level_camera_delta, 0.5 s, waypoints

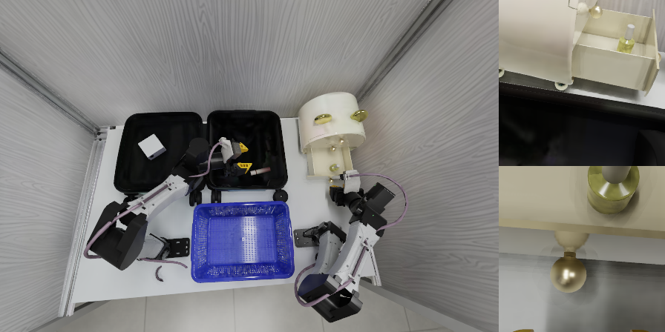R 385 787 154, -2 79 61, 99 -7 12, 36. L 15 697 244, 95 22 21, 24 -12 -96, 55. Camera 881, 3 96 29, 100 -4 0

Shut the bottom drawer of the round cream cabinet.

R496518499502507508501 L500500501500500500501
